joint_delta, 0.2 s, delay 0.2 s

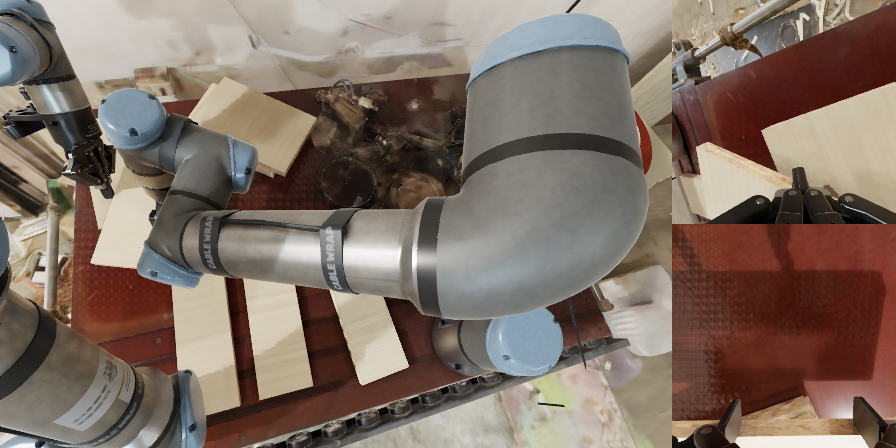R joints -25 -120 -93 -47 91 172, 412 199 85, 6 16 -99, -95 31 0, 88. L joints -82 -114 -94 -98 96 -69, 456 324 104, -59 1 -81, 78 -25 -57, 0. Camera 88 0 747, 31 -18 -93, -23 -97 11

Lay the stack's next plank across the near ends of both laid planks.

R531536445534487582500 L471528458516512524500
